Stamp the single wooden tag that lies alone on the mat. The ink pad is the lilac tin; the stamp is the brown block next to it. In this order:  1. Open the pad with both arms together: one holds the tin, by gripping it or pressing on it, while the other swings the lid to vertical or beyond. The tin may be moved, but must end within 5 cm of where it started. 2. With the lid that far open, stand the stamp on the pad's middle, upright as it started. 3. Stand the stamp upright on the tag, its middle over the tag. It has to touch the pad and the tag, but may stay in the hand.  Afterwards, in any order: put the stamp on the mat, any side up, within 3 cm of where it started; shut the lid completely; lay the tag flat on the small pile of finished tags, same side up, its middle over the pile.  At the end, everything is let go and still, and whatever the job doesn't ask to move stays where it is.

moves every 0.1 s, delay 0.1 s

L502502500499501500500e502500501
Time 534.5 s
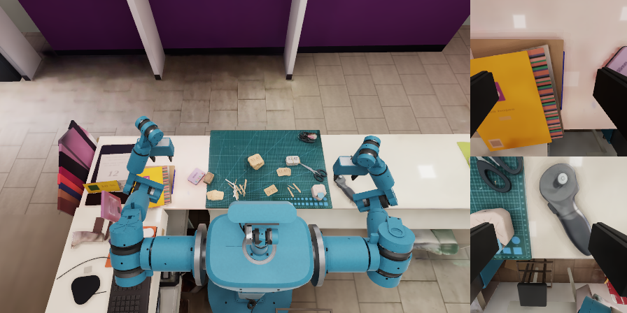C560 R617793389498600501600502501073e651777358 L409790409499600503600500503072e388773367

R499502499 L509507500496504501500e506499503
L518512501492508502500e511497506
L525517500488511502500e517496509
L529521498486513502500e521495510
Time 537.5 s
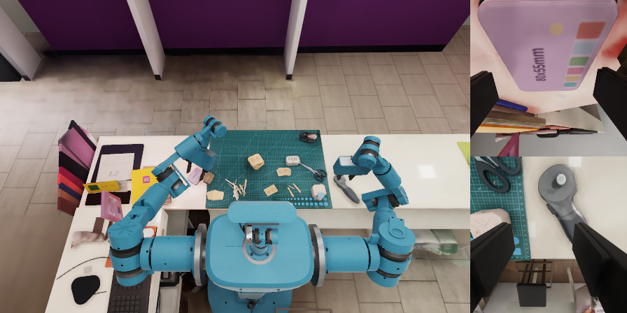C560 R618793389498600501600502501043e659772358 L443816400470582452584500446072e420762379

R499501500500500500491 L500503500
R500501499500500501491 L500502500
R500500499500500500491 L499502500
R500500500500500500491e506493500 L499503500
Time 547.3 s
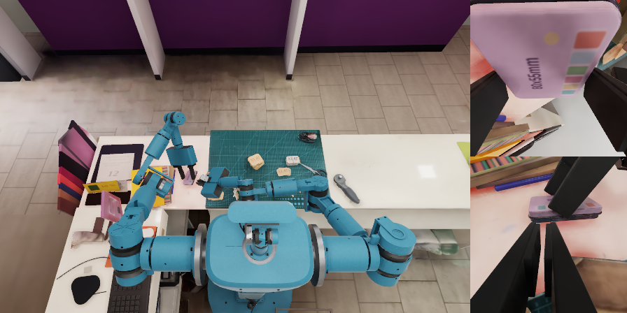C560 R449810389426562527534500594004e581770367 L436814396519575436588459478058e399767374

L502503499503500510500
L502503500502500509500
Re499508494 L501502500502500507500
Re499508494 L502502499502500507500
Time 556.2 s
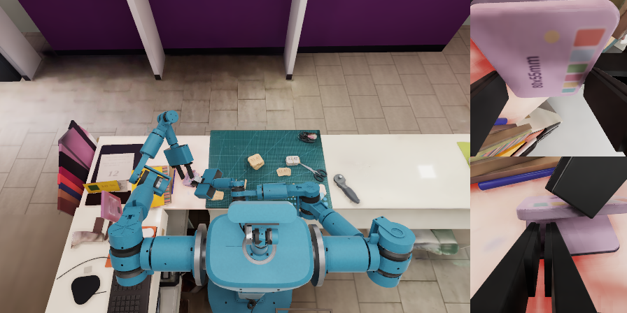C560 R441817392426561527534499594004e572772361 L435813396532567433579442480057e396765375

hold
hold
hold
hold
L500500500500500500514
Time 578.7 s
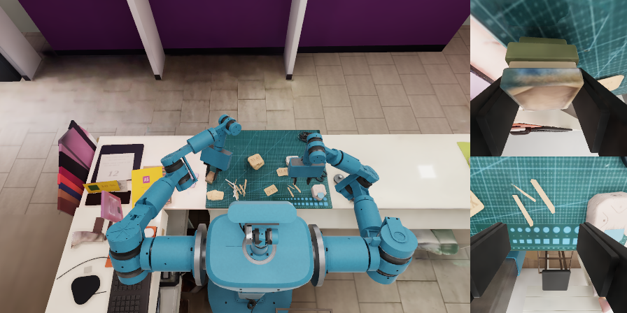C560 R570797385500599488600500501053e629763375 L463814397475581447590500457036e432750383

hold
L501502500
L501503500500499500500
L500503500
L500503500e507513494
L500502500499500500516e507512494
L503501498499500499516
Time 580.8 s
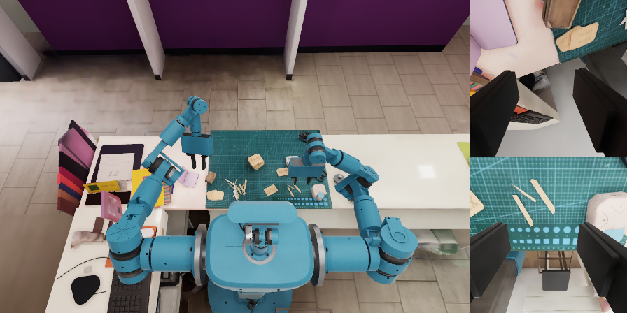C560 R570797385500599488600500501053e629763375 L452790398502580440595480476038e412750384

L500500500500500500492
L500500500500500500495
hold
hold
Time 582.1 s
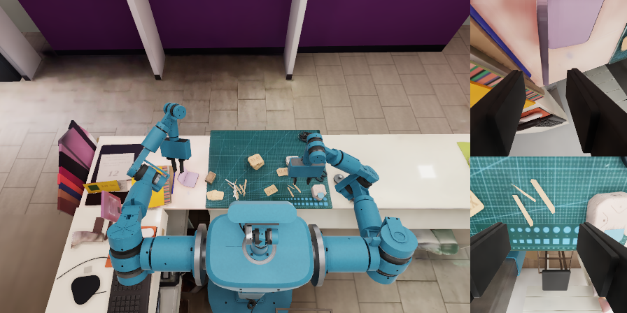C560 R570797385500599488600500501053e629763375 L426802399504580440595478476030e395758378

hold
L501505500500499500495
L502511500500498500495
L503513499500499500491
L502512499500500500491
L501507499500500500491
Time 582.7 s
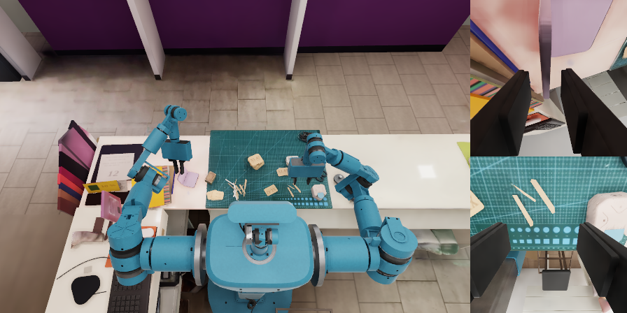C560 R570797385500599488600500501053e629763375 L427807399505580440595478478019e395759378

L501502499500500500491e496497500
L503499499502500507492e502496503
L505498499503500514494
L508499499504501516500
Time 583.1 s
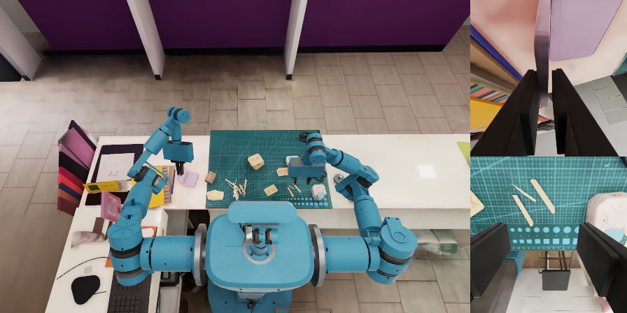C560 R570797385500599488600500501053e629763375 L428807399497581442597488478006e398759378

L508499498504500517500
L509500498504500516500
L509500498504501516500e518494506
L508501498504501516500e520494505
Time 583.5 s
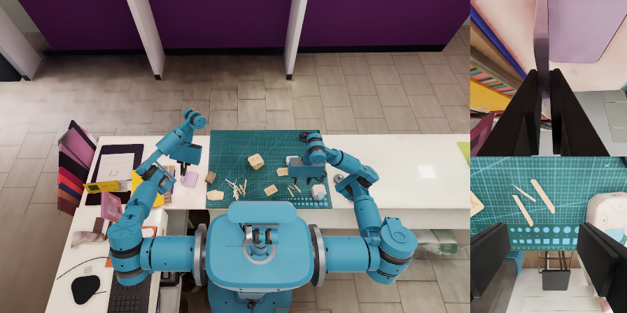C560 R570797385500599488600500501053e629763375 L431807398475581447596515478006e406759380

L507501499504501516500
L508502498504500516500
L509502498504500516500
L508503498504501517500
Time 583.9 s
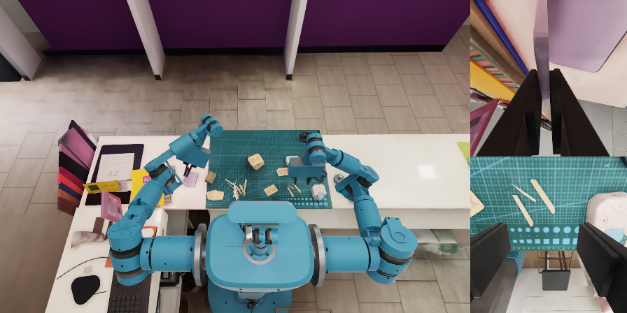C560 R570797385500599488600500501053e629763375 L435808397456576452590539480006e416758381

L508503498504501517500
L508503498500500503534e514508496
L508504498497500490534e497510496
L508505498496500484523
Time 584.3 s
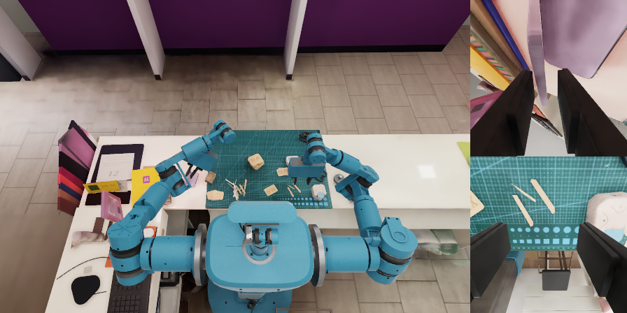C560 R570797385500599488600500501053e629763375 L438809397451573453587545480033e422759380

L510504498496500482507
L510505497496499482500
L510507497496500483500
L507509498496500484500
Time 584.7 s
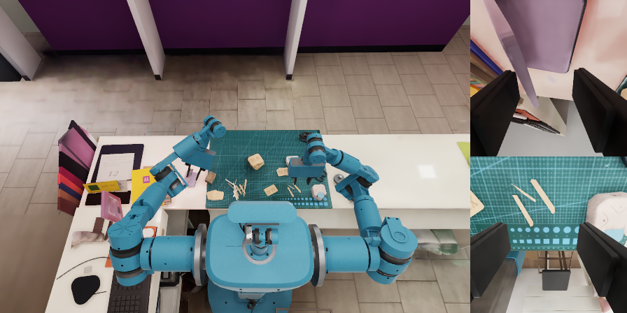C560 R570797385500599488600500501053e629763375 L442811396471581448595519477040e416762379

L505510499496499484500
L502512499497499488500
L500513499498500493500
L500508499499500497500
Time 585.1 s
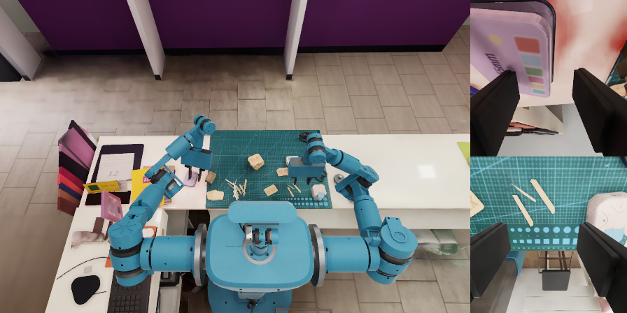C560 R570797385500599488600500501053e629763375 L444816395487582445597500477040e412764378

L500502500
hold
L500491500e496493503
L501482501e496489505
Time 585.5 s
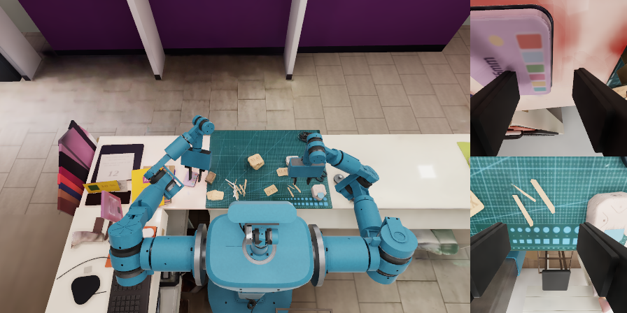C560 R570797385500599488600500501053e629763375 L444816395487582444597500478040e411763379

L493468512500500500532
L486457520500500499532
L491472514501500500520
L498493504
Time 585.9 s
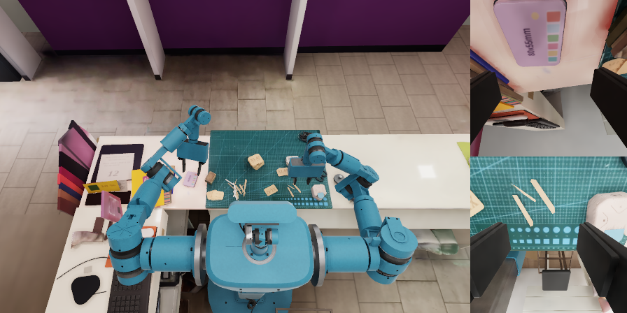C560 R570797385500599488600500501053e629763375 L440802400487582444597500477072e410756382

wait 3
R499501500e499501500
R496503500500504499500e497501500
R491506500501509499500e494501500
R486509501501513499500e491502500
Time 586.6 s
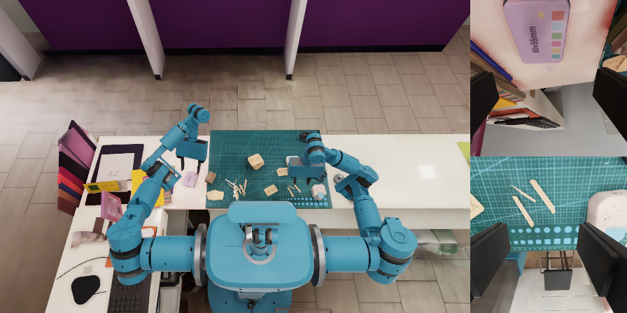C560 R568798385500599488600499494053e627763376 L440802400487582444597500477072e410754382

R483512501501516498500e488503500
R480513501501518497500e486503501
R478515500502520497500e484503500
R476516500502521498500e484504499
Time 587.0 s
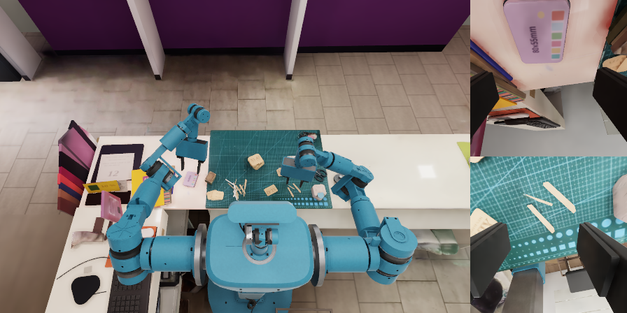C560 R560804385500600491594496466053e622765376 L440802400487582444597500477072e410754382

R475517500502522498500e483504499
R475517500503522498500e482504499
R475516499503521499500e482504499
R476516499503521499500e483504498
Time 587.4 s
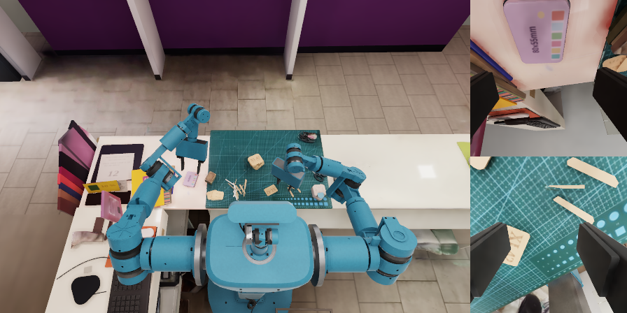C560 R550811385500600495577497436053e615766375 L440802400487582444597500477072e410754382

R477515499503520499500e483503498
R479513499502517499500e484503498
R482511499502515500500e487503498
R485509499502512500500e490502498
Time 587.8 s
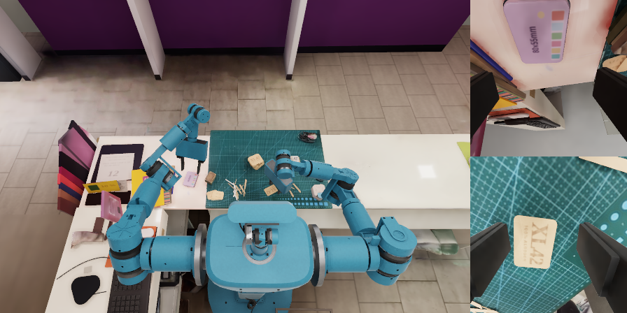C560 R541816385500600499556499417053e609767375 L440802400487582444597500477072e410754382

R490507499502509500500e492501499
R493504499501505500500e495501499
R497502499e498500500
hold
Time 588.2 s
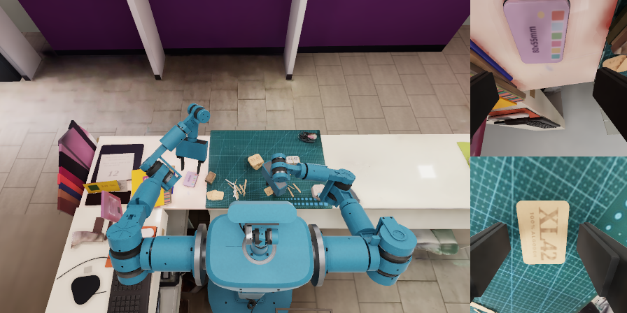C560 R538818385500600500549500413053e607768374 L440802400487582444597500477072e410754382

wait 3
R500501500
R500502500
R500502500
R500503500e494514491
R500503500e493517489
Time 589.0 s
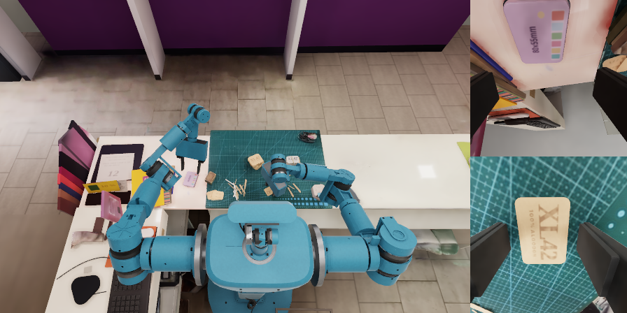C560 R538819385500600501549501413053e606769373 L440802400487582444597500477072e410754382

R498503498
R500503499
R500503499
R500502500e496508494
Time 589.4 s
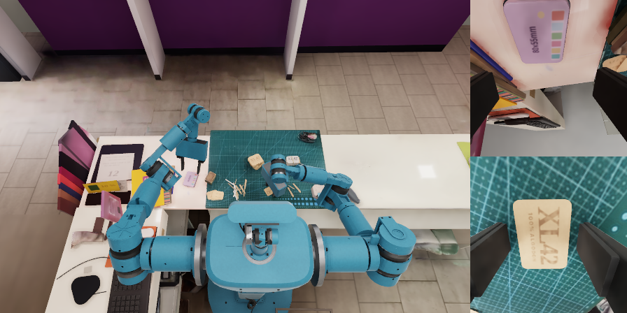C560 R538820385500600500548500413053e605773371 L440802400487582444597500477072e410754382

R500502500e495509493
R499503498
R500500500
R500500500
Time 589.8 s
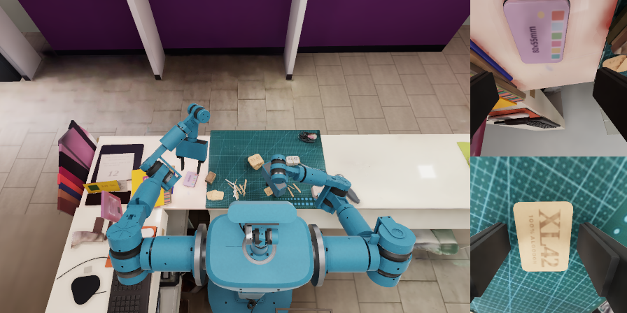C560 R538821385500600500549500413053e604775370 L440802400487582444597500477072e410754382

R500500500
R500499500
R500498500
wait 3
R500500499500500500495
R500500500500500500495
R500500500500500500494
R500500499500500500494
R500500500500500500494
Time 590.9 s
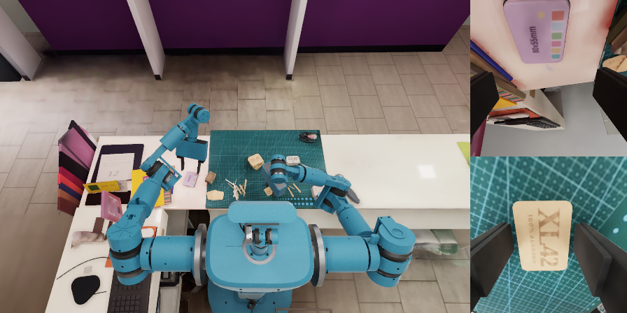C560 R538820385500600500549500413046e604775370 L440802400487582444597500477072e410754382

R500500500500500500494
R500500500500500500494
R500500500500500500494
R500500500500500500494
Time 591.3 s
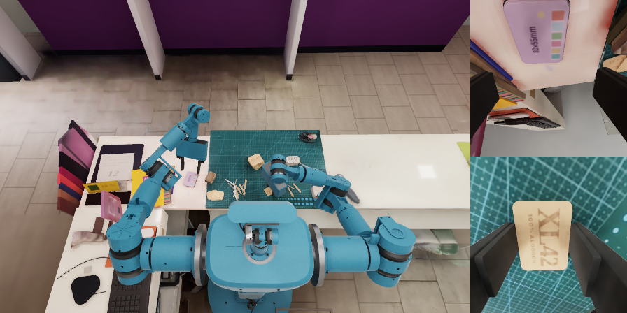C560 R538820385500600500549500413039e604775370 L440802400487582444597500477072e410754382

R500500500500500500494
R500500500500500500495
R500500500500500500495
R500493500500500500507
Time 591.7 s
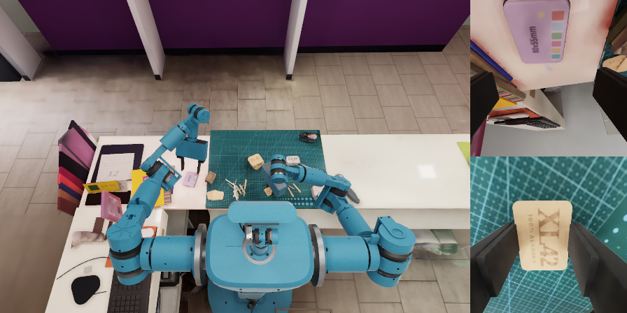C560 R538820385500600500549500413038e604774370 L440802400487582444597500477072e410754382

R500486500
R507476510
R514469520e501488508
R509481514e499495504
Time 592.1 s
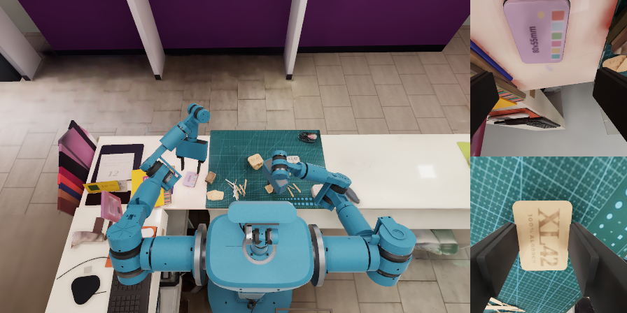C560 R541811389500600500549500413038e604771372 L440802400487582444597500477072e410754382

R500496503
hold
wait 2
R507504512e507498502
R523515538e523492506
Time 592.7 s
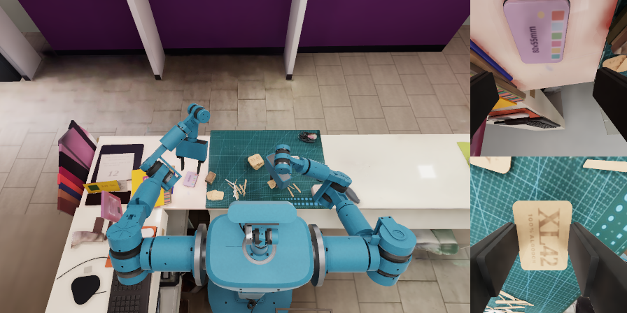C560 R542811391499600500549500413038e606769373 L440802400487582444597500477072e410754382

R539522558e534488508
R537516550e528489506
R519506523e512495503
R505501504
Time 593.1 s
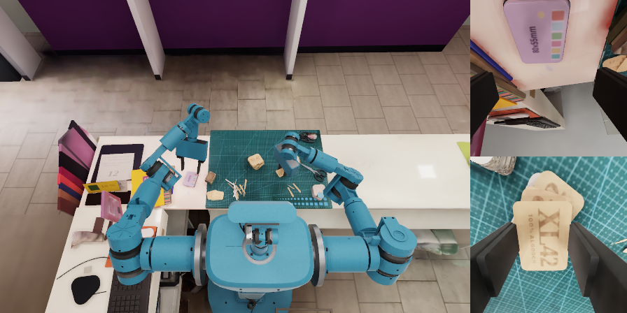C560 R554817409500600500548500413038e615767375 L440802400487582444597500477072e410754382

hold
hold
hold
R500500500500500500514
R500500500500500500509
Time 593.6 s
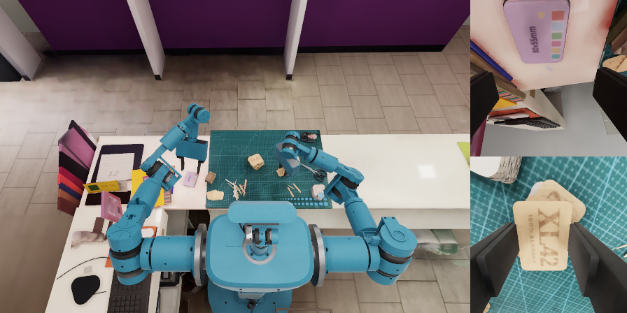C560 R554817409500600500549500413046e615767375 L440802400487582444597500477072e410754382

hold
hold
hold
hold
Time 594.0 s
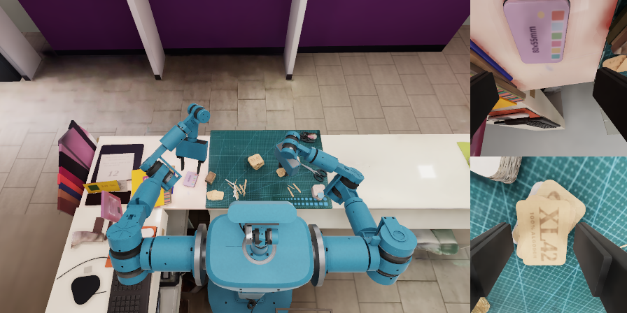C560 R554817409500600500549500413048e615766376 L440802400487582444597500477072e410754382

hold
R500490500
R500480500
R501469498
R502462495e489496503
R509459490501500500524e491501500
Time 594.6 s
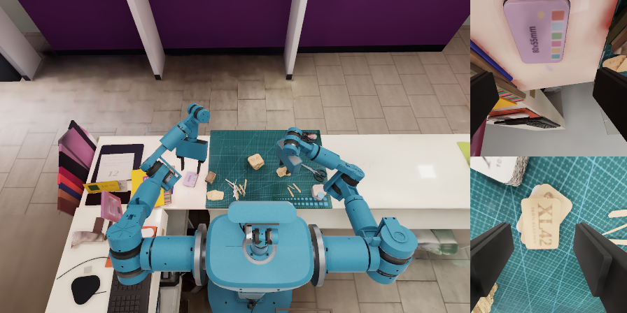C560 R556804408501600500548500412048e614763377 L440802400487582444597500477072e410754382

R514461484500500501524
R510479491500500501513
R501495500
hold
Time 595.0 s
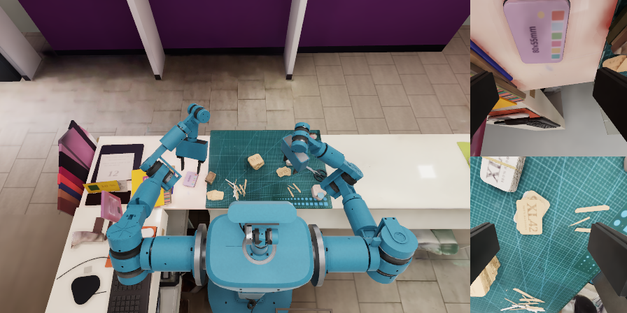C560 R559795404500600500549500413071e613762378 L440802400487582444597500477072e410754382

hold
hold
hold
hold
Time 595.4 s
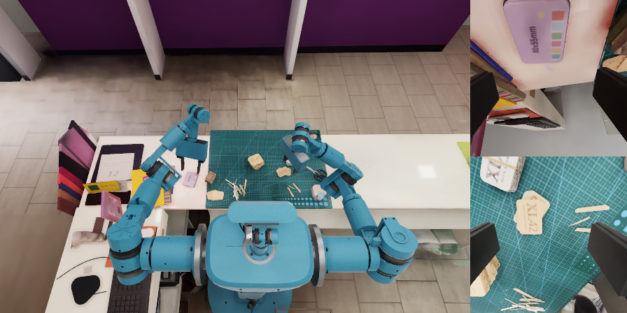C560 R559795404500600500549500413071e613762378 L440802400487582444597500477072e410754382

hold
hold
hold
hold
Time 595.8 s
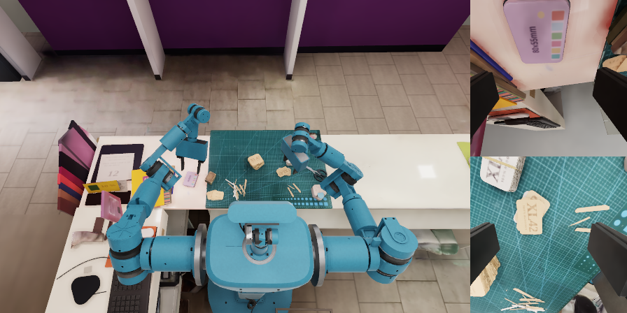C560 R559795404500600500549500413071e613762378 L440802400487582444597500477072e410754382

hold
hold
hold
hold
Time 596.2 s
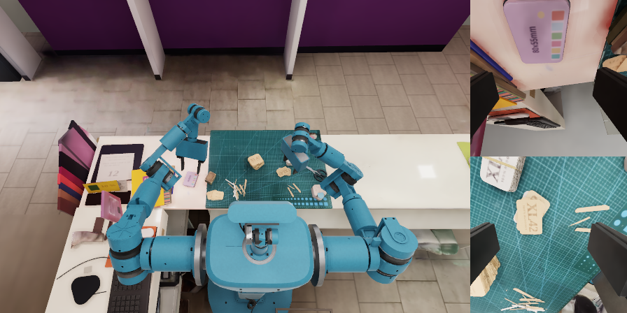C560 R559795404500600500549500413071e613762378 L440802400487582444597500477072e410754382

done
